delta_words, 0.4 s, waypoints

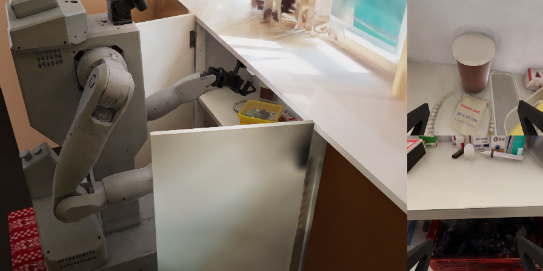R 147 1078 1338, 86 37 35, 36 2 -93, 88. L 194 958 1791, 76 46 46, 52 0 -85, 89. Camera 1613, 0 56 83, 100 0 0

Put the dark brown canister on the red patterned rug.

L right 23 up 8 away 13 tipleft 1 open 1
